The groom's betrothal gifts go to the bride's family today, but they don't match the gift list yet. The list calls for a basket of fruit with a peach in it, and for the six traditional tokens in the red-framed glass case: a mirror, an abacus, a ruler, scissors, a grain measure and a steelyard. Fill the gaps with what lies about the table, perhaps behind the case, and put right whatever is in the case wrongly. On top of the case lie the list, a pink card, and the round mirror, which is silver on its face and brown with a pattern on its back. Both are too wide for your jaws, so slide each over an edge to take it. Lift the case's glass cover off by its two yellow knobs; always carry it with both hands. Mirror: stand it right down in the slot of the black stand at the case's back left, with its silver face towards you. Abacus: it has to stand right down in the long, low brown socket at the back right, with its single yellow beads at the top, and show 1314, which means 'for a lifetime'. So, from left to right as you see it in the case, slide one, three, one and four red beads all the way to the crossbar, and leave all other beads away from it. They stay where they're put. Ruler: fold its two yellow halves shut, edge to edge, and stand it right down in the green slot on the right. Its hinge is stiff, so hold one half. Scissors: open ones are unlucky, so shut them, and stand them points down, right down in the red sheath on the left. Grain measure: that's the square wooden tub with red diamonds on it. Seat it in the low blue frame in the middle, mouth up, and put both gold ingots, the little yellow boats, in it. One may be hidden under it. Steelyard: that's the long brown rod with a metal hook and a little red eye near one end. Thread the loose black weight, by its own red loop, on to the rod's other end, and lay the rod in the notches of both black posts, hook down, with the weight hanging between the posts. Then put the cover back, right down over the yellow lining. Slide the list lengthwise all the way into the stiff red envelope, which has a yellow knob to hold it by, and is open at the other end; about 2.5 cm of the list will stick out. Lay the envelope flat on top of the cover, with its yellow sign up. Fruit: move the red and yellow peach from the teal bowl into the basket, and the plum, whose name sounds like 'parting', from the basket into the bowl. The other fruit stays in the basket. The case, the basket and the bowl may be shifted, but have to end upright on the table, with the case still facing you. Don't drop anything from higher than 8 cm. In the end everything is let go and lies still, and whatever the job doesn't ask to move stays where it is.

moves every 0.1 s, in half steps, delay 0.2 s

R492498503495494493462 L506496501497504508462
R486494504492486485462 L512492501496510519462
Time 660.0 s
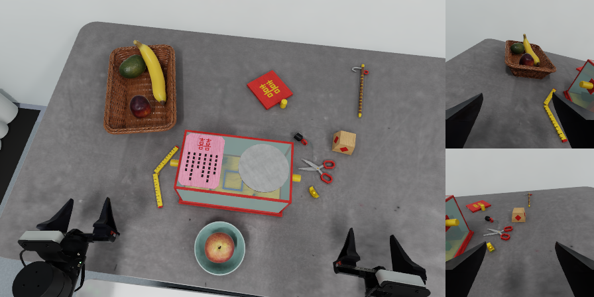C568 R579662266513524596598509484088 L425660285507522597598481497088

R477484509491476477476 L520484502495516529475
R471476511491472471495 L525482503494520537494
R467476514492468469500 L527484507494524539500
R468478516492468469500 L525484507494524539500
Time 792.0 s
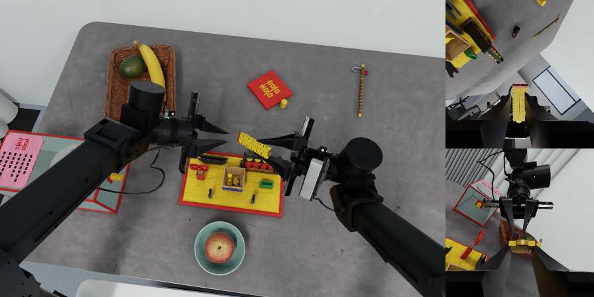C568 R515639307405503530521436574023 L501643315590543511521437575015

R496498496 L488496501
L494498503
hold
L496498502
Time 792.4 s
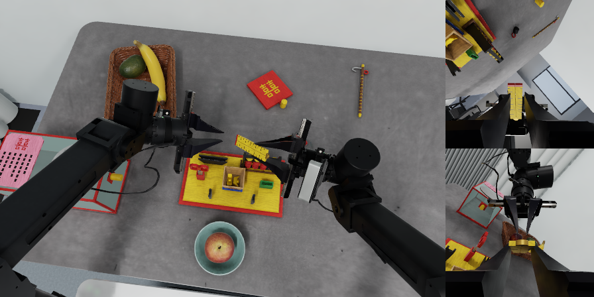C568 R514639306404503528520436575023 L499642315590542511520437575015

L496500502
L498498502
L498498504
L498498504
L498500504
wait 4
R497498506492504501490
R493498513482510502490
R488500521470518501490
R487500526464522502490
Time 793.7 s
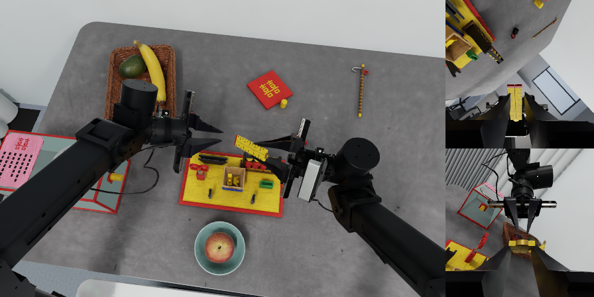C568 R514639306404504528520437575023 L499642315590543512520436574015

R487504526462524502490
R491506525460524503490
R493508523460526501490
R492508521462526500490
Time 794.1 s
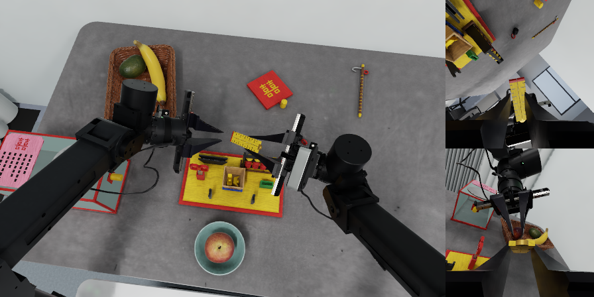C568 R511639310408510539531456584023 L499642315590543512520436574015

R494510519462528500490
R496512517462528500490
R498512514464528500490
R500514514464528500490
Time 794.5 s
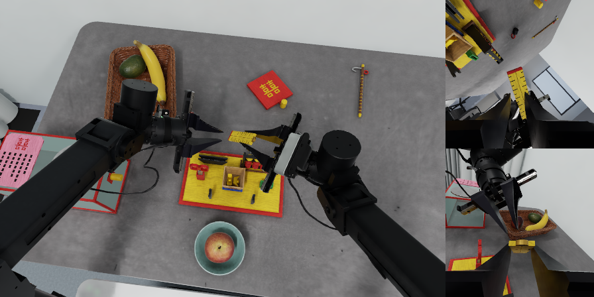C568 R509640313416521549545478586023 L499642315590543512520436574015

R503514510466530498490
R505514507466532498490
R507514505468532498490
R508516503470532497490
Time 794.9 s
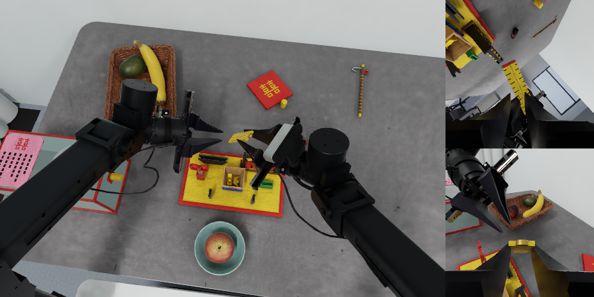C568 R509642315424532556558495581024 L499642315590543512520436574015

R512516501469534496490
R514514496471534495490
R517514494473536495490
R519516492475538493490
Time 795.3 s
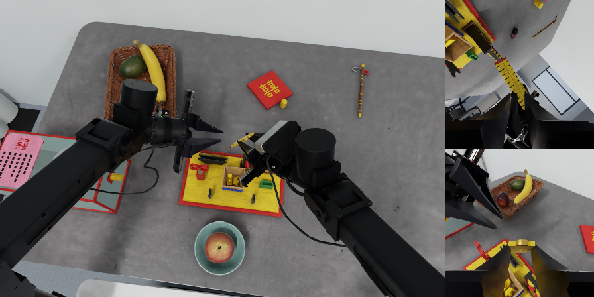C568 R510646314438548562575511566024 L499642315590543512520436574015

R523514489477538493490
R525512487479540492490
R530510484481540490490
R532508482483540490490
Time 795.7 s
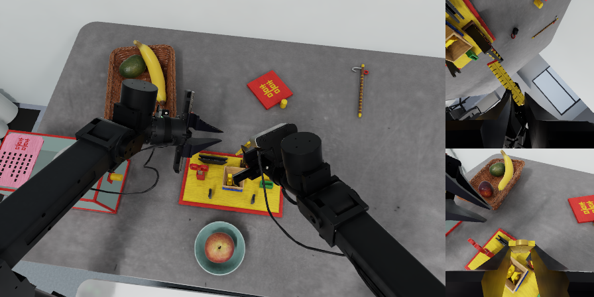C568 R513649312455561565588516545024 L499642315590543512520436574015

R538506480486542487490
R537504476488544485490
R541504473492544485490
R547506472494544485490
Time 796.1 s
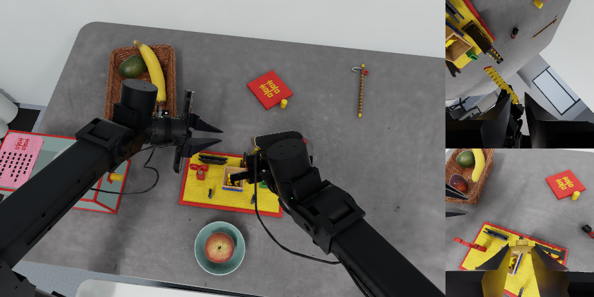C568 R518651307476572566597514520024 L499642315590543512520436574015

R549516472498542482490
R547524472502540482490
R532536484505526487490
R518540496503512494490
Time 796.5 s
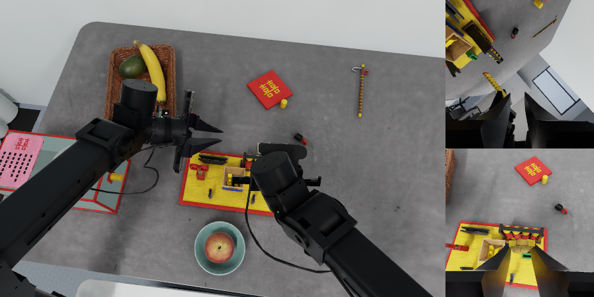C568 R525653301500576566600504495024 L499642315590543512520436574015

R507534505504504500490
R501528508
R503518508
R503516506
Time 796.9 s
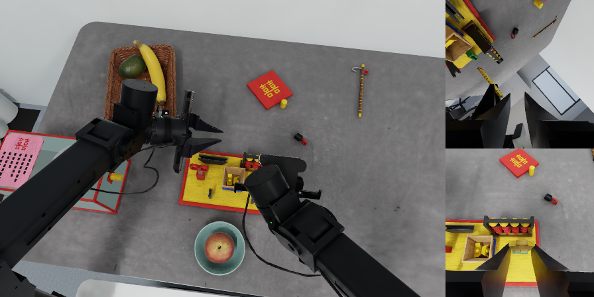C568 R528660299508575565599501487024 L499642315590543512520436574015

R503516506
R505518505
R505518505
R505518505
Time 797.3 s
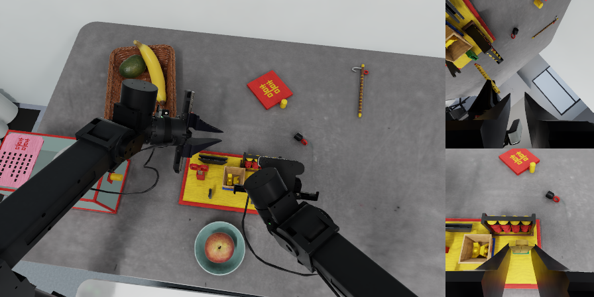C568 R528663299507575566599501487024 L499642315590543512520436574015

R505516505
R505510505
R505506505
R505504505
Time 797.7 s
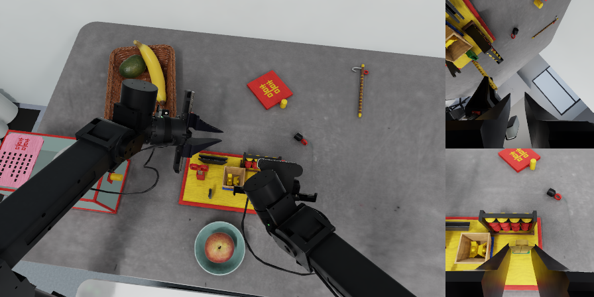C568 R528666299507575566599501487024 L499642315590543512520436574015

R505504505
R505502505
R505502505
R504502504
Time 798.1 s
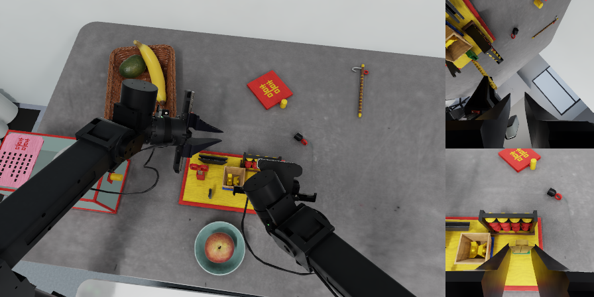C568 R527666299507575566599502487024 L499642315590543512520436574015

R504500502
hold
hold
hold
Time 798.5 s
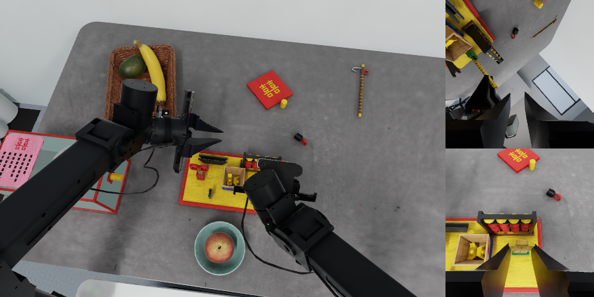C568 R528666300508574566599501487024 L499642315590543512520436574015

hold
R500506500
R500512500
R500512500
R498512500
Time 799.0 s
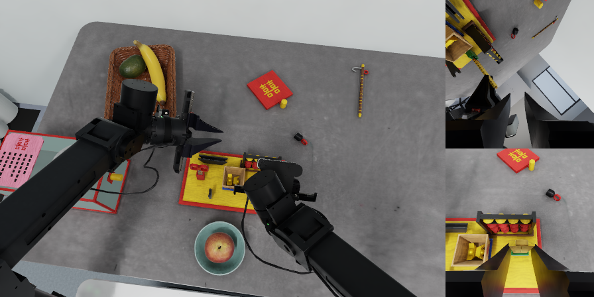C568 R528667300508574566599501487024 L499642315590543512520436574015

R498512500500500498490
R498512500
R498508498
hold
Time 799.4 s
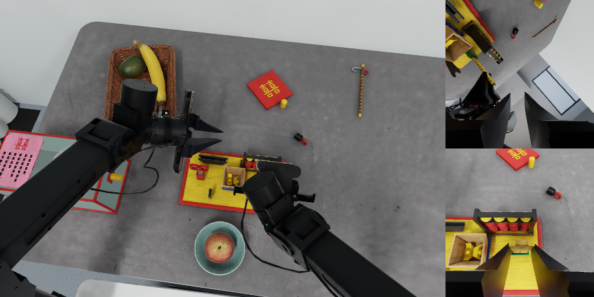C568 R528669300509574566599500486024 L499642315590543512520436574015

hold
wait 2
R498504498
R498504498
hold
